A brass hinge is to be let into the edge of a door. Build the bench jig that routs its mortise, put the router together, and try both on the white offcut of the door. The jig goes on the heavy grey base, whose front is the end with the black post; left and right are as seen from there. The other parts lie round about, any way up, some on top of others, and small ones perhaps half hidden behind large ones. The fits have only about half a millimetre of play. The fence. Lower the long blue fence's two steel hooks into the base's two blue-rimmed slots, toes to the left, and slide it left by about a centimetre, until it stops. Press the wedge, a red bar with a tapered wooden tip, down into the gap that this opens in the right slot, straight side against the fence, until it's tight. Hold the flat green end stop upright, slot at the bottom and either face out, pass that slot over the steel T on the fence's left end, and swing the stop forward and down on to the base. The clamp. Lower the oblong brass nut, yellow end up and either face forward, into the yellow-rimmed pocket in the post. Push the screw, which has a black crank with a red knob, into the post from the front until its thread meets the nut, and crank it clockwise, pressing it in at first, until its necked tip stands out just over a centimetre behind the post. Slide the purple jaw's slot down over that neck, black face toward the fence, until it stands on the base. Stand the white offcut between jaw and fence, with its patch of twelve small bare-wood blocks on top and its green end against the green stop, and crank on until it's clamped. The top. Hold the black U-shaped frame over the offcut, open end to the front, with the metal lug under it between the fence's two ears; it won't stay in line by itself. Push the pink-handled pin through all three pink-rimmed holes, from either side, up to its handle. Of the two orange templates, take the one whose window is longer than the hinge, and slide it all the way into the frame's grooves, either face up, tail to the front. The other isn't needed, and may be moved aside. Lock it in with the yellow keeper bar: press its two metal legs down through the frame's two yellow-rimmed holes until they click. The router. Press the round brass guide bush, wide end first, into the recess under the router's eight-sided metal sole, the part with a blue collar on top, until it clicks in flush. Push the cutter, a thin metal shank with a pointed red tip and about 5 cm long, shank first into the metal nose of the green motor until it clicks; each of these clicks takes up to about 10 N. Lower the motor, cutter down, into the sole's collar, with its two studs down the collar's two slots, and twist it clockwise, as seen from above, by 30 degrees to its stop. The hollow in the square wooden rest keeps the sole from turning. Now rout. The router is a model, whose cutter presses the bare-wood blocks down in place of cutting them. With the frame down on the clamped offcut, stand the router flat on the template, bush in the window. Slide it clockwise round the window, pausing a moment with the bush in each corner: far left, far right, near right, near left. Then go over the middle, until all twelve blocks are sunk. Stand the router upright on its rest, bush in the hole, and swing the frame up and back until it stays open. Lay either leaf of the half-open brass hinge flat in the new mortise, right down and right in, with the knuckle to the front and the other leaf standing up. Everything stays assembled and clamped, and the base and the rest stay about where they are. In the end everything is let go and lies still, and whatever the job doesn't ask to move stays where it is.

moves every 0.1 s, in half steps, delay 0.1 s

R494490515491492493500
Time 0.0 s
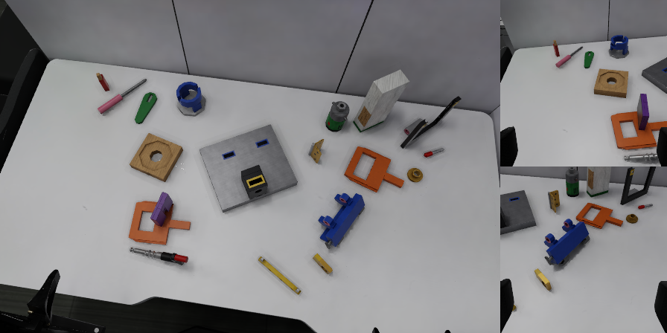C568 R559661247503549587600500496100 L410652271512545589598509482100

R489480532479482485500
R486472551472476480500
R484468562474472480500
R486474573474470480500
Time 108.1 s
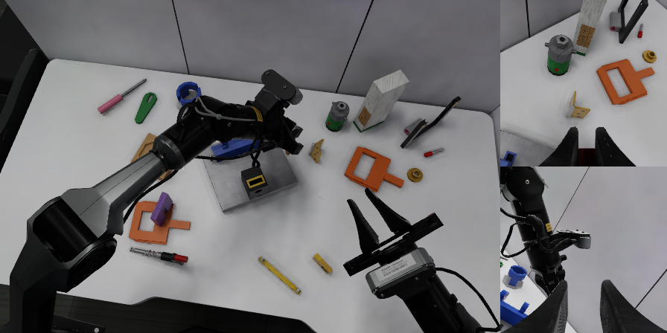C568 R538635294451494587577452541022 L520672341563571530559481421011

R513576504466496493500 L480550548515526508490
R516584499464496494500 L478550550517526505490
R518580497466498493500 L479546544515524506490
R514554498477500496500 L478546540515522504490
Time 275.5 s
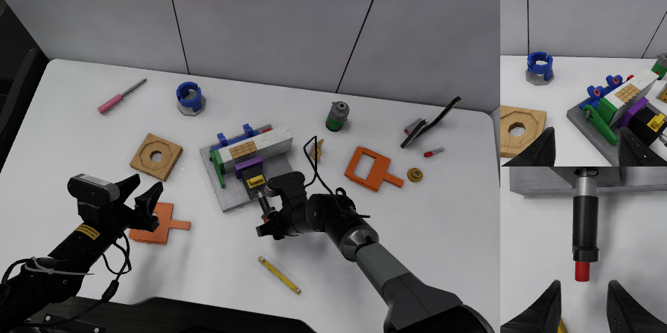C568 R511704301467593515590526536031 L451667311541542581591481463044

hold
L502504500
L502504500
L500504500
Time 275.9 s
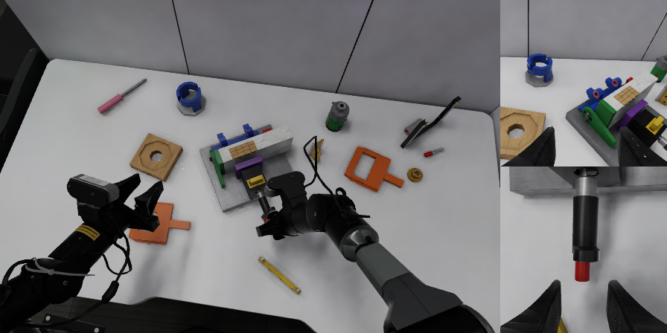C568 R511704301467593515590526536031 L451667311541541581591481464044

L500506500
L500504500
hold
hold
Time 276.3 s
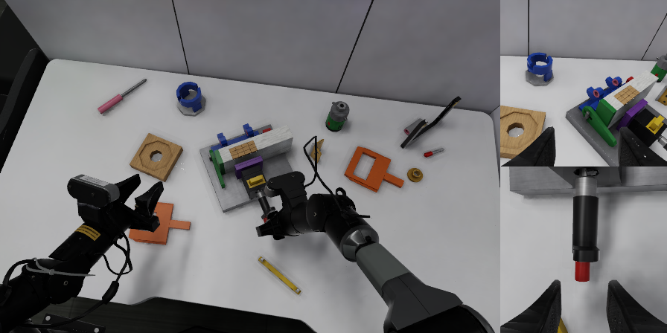C568 R511704301467593515590526536031 L451667311541542581591480464044

hold
R494516503
R489528506
R489528506
R491534506
R493532505
R493532505
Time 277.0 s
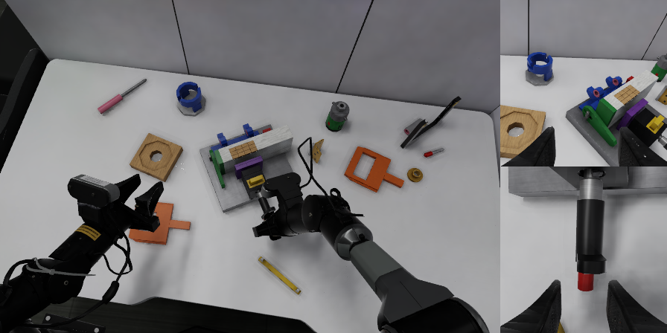C568 R510707301467593515589526537031 L451668311541542581591481464044

R493530505
R494526503
R497524505
R497524505
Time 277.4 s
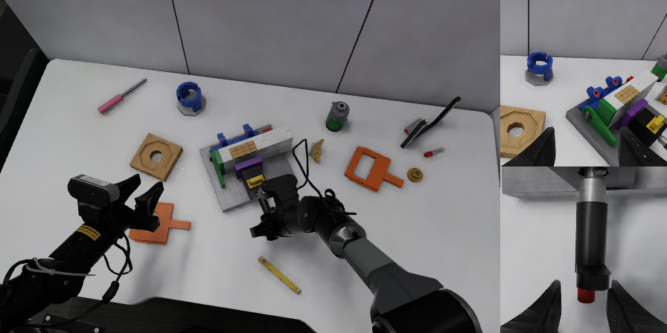C568 R508710302467593515589526537031 L451668311541542581591481464044

R497522505
R497520505
R498518502
R500514502
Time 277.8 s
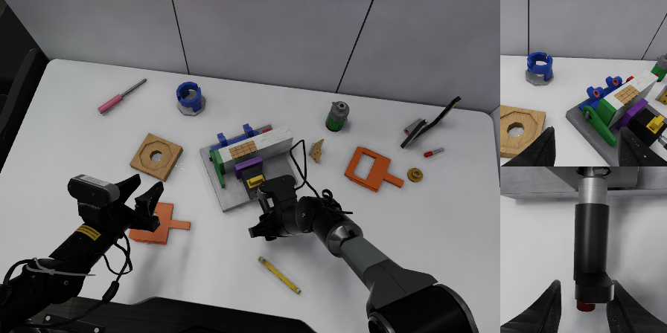C568 R508712302467593515589526537031 L451668311541542581591481464044

R500512502
R502512502
R502512502
R502512502
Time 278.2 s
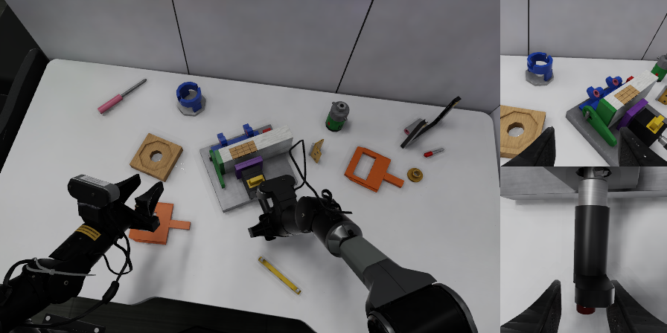C568 R508712302467593515589526537031 L451668311541542581591481464044

R500508502
R500504502
hold
R500500500500502500469
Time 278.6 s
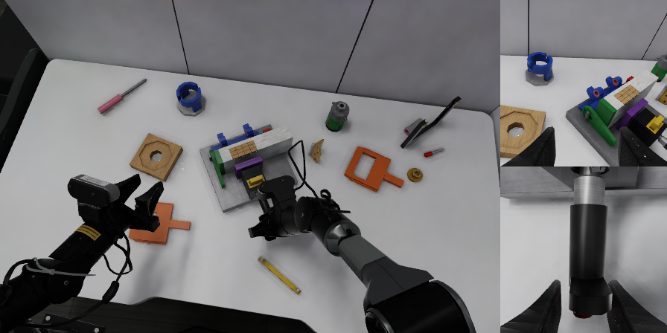C568 R508713302467593515589526537031 L451668311541542581591481464044

R500500500500502500469
R500500500500502500484
R500500498500500500489
R500500500500500500489
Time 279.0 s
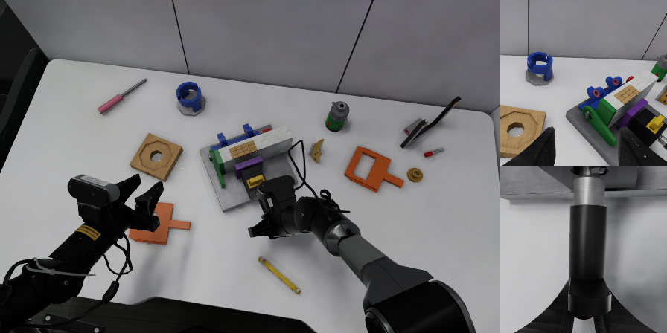C568 R508713302467593515590526536012 L451668311541542581591481464044

R500500500500500500489
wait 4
R498496498
R493492497
R489490496
R487488494
R483484495
R483480495
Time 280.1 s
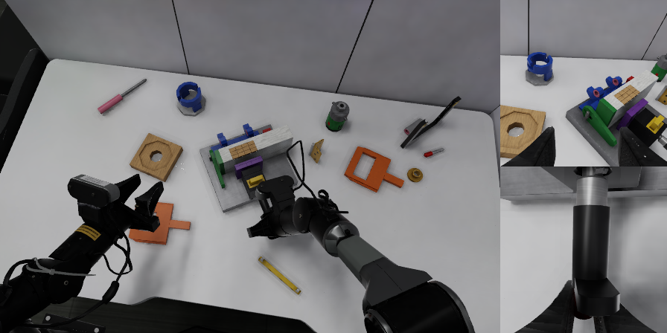C568 R507713302468593516590525536012 L451668311541542581591481464044

R483478495
R485476494
R489474498
R492474499
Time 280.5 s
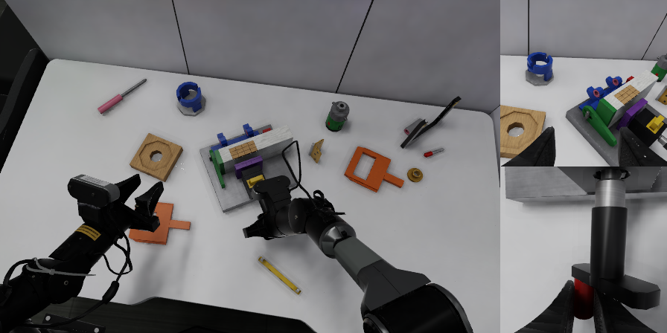C568 R505711302468593515590526535013 L451668311541542581591481464044

R494474499
R498474500
R500474502
R503474504
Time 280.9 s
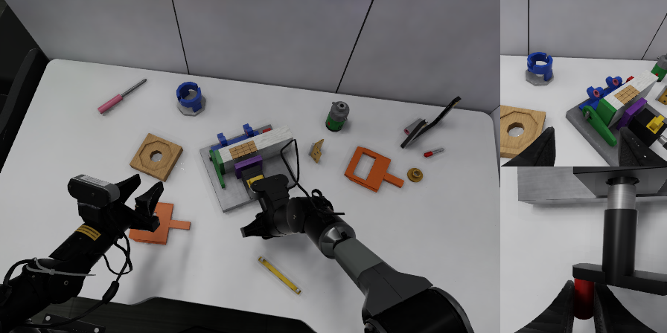C568 R504709301467593515590526536013 L451668311541542581591481464044

R507474505
R509474505
R511476504
R513476506
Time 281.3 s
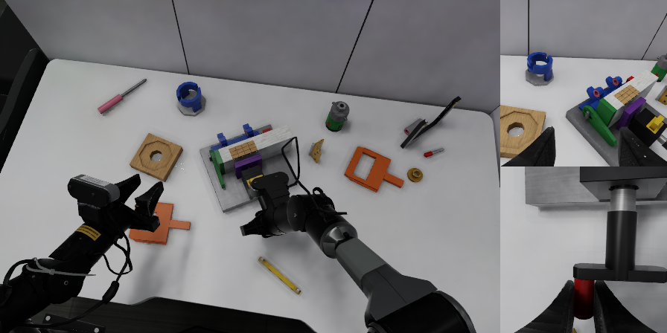C568 R504707302467593515590526536013 L451668311541542581591481464044

R515478506
R517478507
R520482509
R522484509
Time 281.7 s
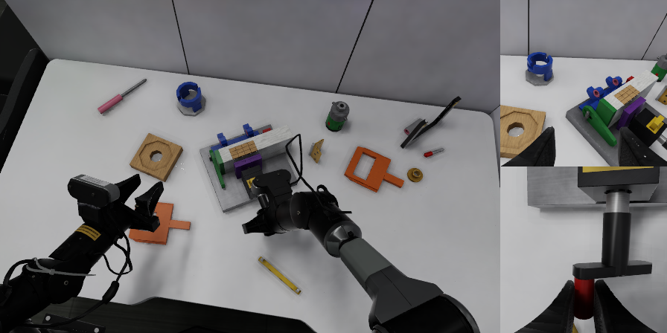C568 R505705302467593515590526536013 L451668311541542581591481464044

R517486507
R515490506
R511492506
R511492504
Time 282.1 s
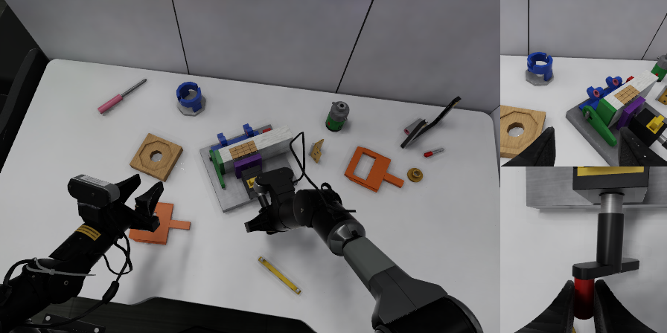C568 R506704303467593515589526536013 L451668311541542581591481464044

R511492504
R511492504
R509494505
R504496501
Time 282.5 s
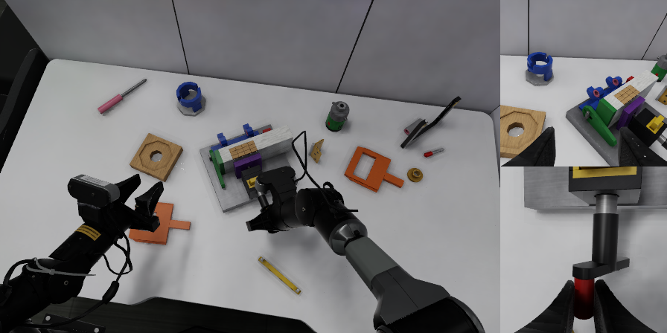C568 R507703303467593515590526536013 L451668311541542581591481464044

R502498500
hold
hold
hold
